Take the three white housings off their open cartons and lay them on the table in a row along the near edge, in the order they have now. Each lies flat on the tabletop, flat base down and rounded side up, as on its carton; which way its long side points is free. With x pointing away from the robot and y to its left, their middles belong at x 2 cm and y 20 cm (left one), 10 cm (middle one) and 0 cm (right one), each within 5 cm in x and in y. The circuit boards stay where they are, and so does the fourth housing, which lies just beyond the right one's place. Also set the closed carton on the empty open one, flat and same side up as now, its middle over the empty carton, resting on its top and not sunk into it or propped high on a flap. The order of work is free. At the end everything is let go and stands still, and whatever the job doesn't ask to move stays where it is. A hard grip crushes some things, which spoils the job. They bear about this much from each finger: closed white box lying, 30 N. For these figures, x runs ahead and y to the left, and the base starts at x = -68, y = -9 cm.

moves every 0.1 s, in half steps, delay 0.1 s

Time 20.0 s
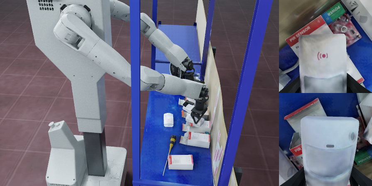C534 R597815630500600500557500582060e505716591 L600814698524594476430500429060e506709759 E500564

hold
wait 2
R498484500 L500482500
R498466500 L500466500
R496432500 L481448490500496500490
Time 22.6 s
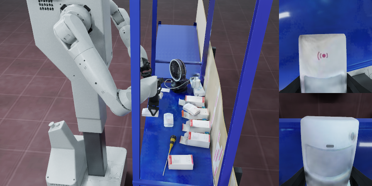C534 R528812647499600499511501599060e480728555 L531812698531594486462499407060e467709789 E500564

L502496502
L500496500
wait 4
R506510499 L500512500
R510524499500502502490 L500526500
R510544497 L500546502
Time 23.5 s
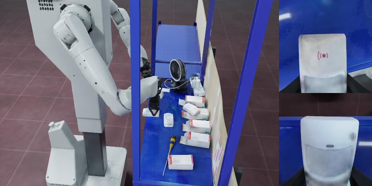C534 R530813647500600500512500599060e480728556 L532812699532594487462500407060e467710788 E500564

R502558504 L498560496
R495550511 L495552493
R487540510 L495540493
R491526507 L496528497
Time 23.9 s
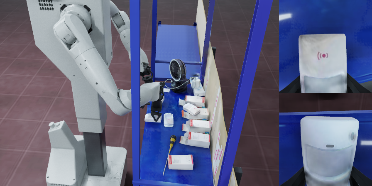C534 R531823646500600499513501599060e480730559 L533822699533593487463500407060e468713785 E500564

R495520507 L498522496
R497510506 L498514496
R497502506 L496508497
R497500506 L494504497
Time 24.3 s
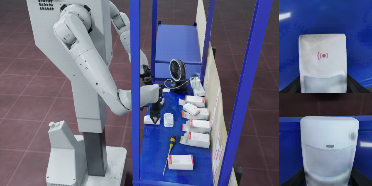C534 R531826646499600499513501599060e479731560 L534825699533593487463500407060e468715784 E500564

R497500506 L496502498
R499500506 L496502498
L496502498
hold
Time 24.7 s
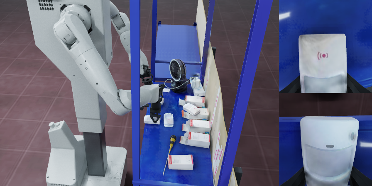C534 R531826646499600500513501599060e479731561 L533825699533594487463500407060e468715784 E500564

hold
hold
hold
hold
R500498498500500500519 L502498500500500502519
